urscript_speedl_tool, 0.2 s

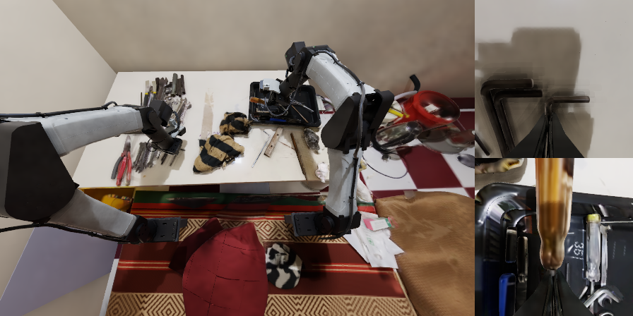R 160 481 471, -39 91 15, 1 -16 99, 5. L -270 549 246, 0 100 -1, 96 0 -28, 5. Camera 562, 1 93 37, 100 -1 0

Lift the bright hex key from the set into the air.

speedl(in_tool([0.051, -0.155, -0.019, 0.02, -0.26, 1.21]), a=5) # right
rq_move(255) # right
speedl(in_tool([0.036, -0.002, -0.178, -0.01, 0.10, 0.00]), a=5) # left
rq_move(255) # left
